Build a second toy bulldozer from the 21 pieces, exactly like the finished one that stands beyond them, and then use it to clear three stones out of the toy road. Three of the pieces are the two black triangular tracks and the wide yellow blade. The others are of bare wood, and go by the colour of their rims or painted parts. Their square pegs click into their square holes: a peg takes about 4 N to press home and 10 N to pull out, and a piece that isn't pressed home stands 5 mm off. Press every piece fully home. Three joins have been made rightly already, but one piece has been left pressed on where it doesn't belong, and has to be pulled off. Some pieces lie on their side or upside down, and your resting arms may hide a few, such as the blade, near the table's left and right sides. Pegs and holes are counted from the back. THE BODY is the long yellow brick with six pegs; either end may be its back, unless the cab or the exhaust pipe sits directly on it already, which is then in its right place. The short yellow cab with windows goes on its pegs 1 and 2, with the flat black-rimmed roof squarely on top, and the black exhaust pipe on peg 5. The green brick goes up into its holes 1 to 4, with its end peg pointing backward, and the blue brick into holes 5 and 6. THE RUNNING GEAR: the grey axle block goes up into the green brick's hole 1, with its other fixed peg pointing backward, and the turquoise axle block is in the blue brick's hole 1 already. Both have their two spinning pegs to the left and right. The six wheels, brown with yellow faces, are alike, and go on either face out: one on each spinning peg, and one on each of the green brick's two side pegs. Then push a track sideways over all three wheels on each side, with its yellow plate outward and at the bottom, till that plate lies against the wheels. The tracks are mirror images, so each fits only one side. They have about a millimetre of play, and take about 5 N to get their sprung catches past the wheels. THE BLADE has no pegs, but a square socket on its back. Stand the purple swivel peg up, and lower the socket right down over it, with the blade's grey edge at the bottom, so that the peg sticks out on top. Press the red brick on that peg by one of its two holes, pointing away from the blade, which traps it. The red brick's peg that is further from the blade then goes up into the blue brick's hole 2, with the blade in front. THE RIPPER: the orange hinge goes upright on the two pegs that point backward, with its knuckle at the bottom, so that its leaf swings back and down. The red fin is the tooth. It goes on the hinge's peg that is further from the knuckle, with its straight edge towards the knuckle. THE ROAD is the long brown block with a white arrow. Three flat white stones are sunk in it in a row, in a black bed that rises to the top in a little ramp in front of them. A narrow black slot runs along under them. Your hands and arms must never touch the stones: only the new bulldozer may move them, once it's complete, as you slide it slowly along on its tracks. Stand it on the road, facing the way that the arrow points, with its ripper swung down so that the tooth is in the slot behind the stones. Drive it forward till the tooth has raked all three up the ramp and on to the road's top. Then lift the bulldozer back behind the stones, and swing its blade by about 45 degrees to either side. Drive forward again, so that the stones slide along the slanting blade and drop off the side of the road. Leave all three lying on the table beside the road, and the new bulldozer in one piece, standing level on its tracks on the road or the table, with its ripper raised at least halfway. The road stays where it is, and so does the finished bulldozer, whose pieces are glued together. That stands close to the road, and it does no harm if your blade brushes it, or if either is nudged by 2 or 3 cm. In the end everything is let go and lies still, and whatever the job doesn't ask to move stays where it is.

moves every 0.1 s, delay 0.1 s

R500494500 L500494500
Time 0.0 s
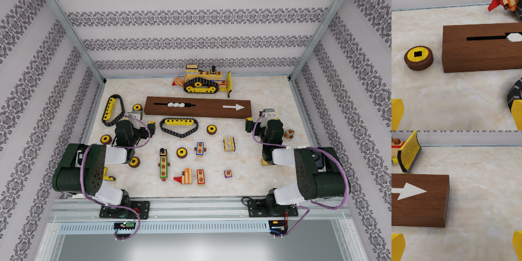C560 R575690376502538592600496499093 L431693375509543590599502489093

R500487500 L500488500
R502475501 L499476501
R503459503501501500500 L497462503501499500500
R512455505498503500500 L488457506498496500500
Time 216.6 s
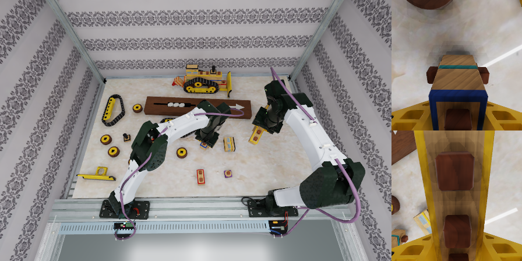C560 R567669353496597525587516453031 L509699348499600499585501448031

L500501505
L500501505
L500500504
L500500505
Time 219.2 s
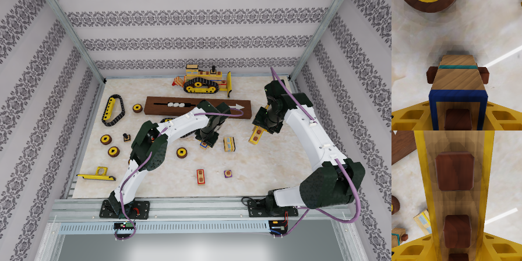C560 R567669353496597525587516453031 L509699349499600500585500447031

L501502503
L501501503
L501501503500500499516
L500501502500500499516
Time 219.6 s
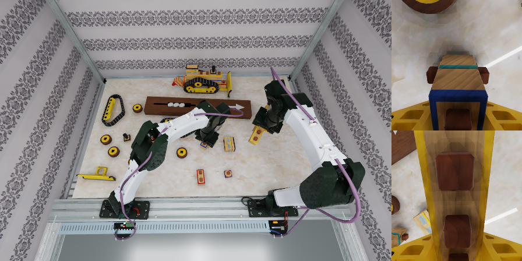C560 R567669353496597525587516453031 L509700349500600500585500447032

L500501502500500499514
L500501502
L500501502
L500501502
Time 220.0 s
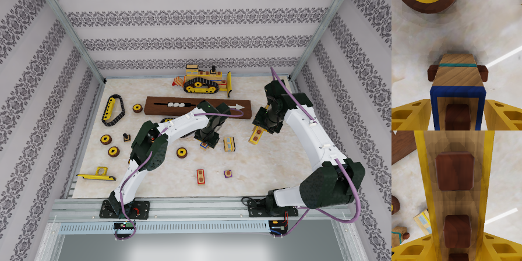C560 R567669353496597525587516453031 L509700349500600500585500447046

L500500502
hold
L501492501
L501484501
L500469501500501498500
L499456500
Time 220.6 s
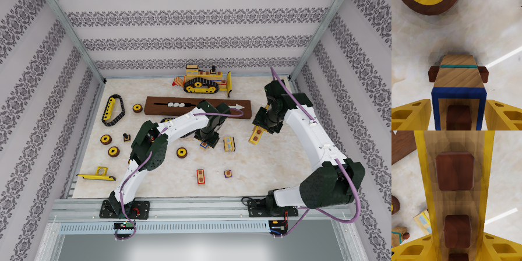C560 R567669353496597525587516453031 L510699349500600500585500448046

L496460498
L488465492499500494500
L481472486499500489500
L477474482500500484500
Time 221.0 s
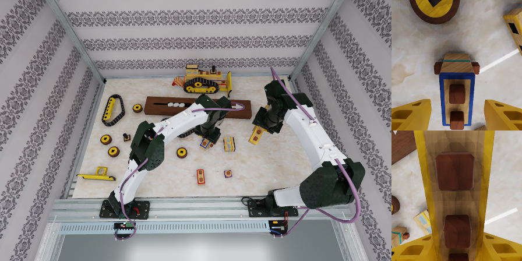C560 R567669353496597525587516453031 L507693348501600498585498448046

L486469487505500477500
L498472495509501471500
L505480499510502469500
L512486506512503467500
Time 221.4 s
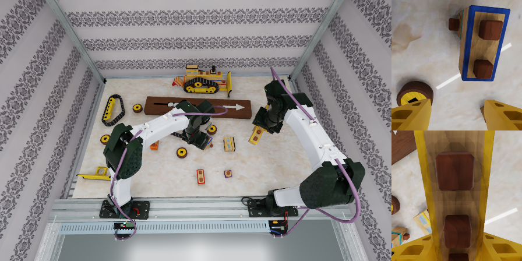C560 R567669353496597525587516453031 L497691341516599499585485449046

L518487512513503466500
R489499505498500502490 L521483515515504465540
R478497510496501503490 L522478516517505465540
R466497514493501504490 L520474513517506467527
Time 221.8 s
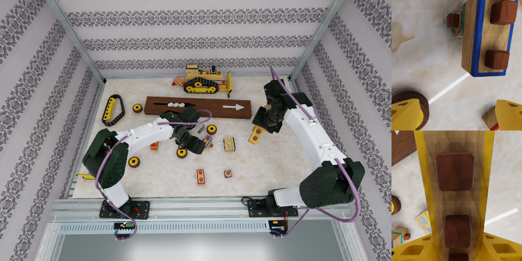C560 R564668355495597525587516454031 L496696341538592504580469449085

R461500510490503504490 L518470511518507469508
R465503504489504504490 L517468511517507472500
R465505498487505503490 L515467509518507473500
R463506496486506503490 L512467507518507474500
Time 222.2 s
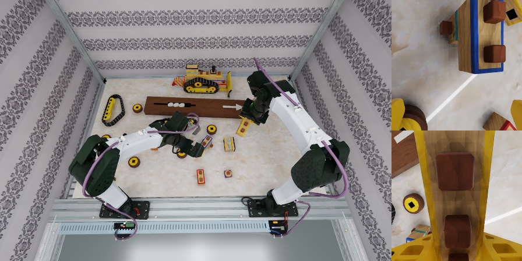C560 R551667362493597521587517454031 L496697341555583510572459444092

R462506495486506503490 L510468504518507475500
R461509492486506503490 L510467504518508475500
R461511489485506502490 L510467505520508475500
R463511487485506501490 L509467505520508476500
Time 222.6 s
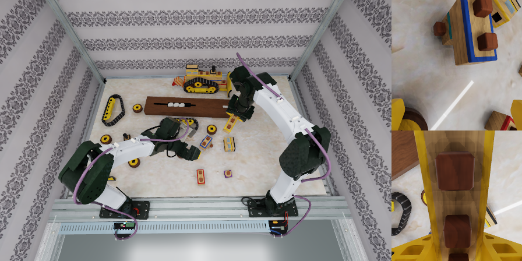C560 R537668365491598516586516451031 L494697339567572515563454438092

R462513485484506500490 L512468508521508477500
R463515482484506499490 L515468513521509477500
R466516480484506499490 L516469516521508478500
R474520479485505497490 L515473516520508480500
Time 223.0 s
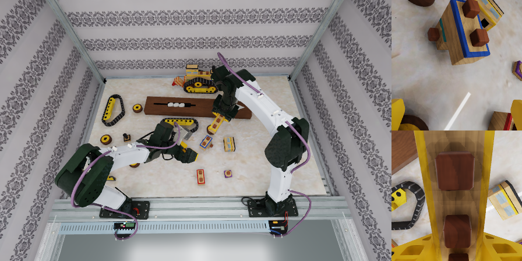C560 R522671365490599509585513448031 L494696340578560519554453430092

R484522480487505496490 L513479513518508483500
R491522482488504496490 L512481510516507486500
R495519484490503496490 L511480509515507487500
R499514487491503496490 L510478508513506489500
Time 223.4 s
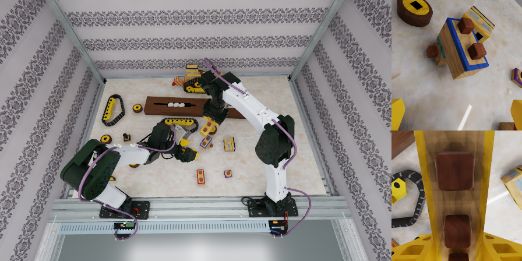C560 R516676363492600504584508446031 L495697342583551521547454425092

R502513489492502497490 L508479507512505490500
R504514490493501497490 L507481505511504491500
R506515491494501496490 L506483504510504492500
R506518491494501496490 L506485504509504492500
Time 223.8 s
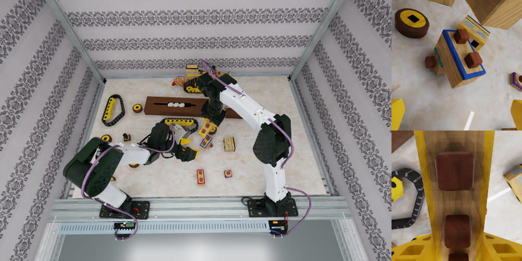C560 R515677363493600503584508446031 L496696343585547522545456422092

R506521491494500495490 L505485504509504492500
R507523490493500495490 L505485504509504492500
R508521490493500495490 L505484503509504493500
R508518490494500495490 L506483503508504494500
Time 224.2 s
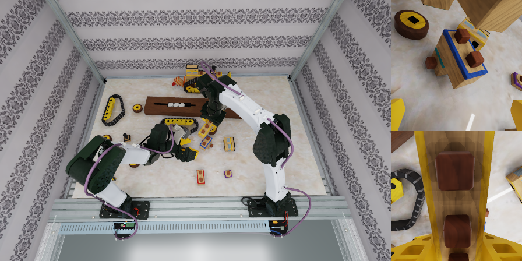C560 R514679363493600503584508446031 L496696343587545522543457421092

R508516490494500495490 L505483503508504494500
R508515490494500495490 L505484503507504494500
R508514490494500495490 L505484503507503494500
R509514490494500495490 L505484503507503495500
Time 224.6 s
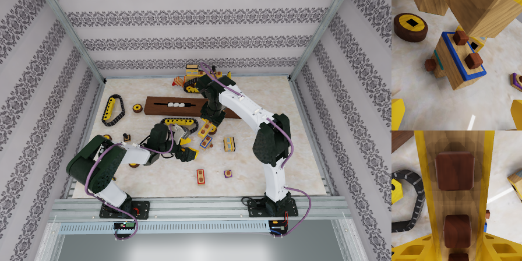C560 R514680363493600503584508446031 L496696343587544522542457420092

R509514489493500495490 L505484503507503495500
R509514489493500494490 L505485502506503495500
R509514489493500495490 L505485502506503495500
R509514489493500495490 L505485502506503495500
R509513489494500495490 L505485502506503495500
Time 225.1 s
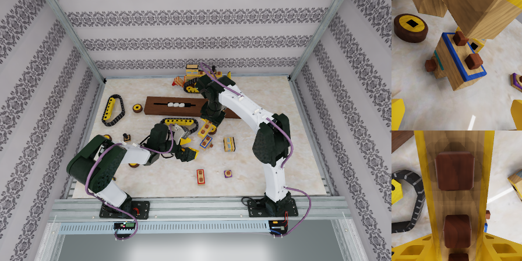C560 R514680363493600503584508446031 L496696343587544522542457420092

R509513489494500495490 L505485502506503495500
R509513489494500495490 L504486502506503496500
R509513489494500495490 L503489502505502497500
R509513489494500495490 L502491502503501498500
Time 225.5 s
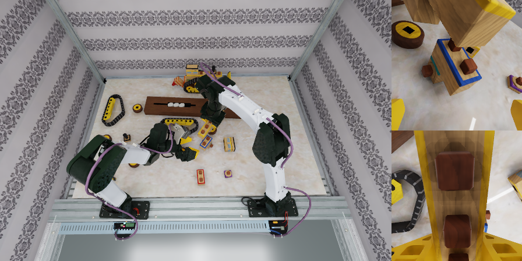C560 R514680363493600503584508446031 L497694343589541522539458418092

R508511490494500495490 L501493502502500498500
R506507493496500496490 L501493502
R505504494496500497490 L501493502
R505503494497500497490 L501494502
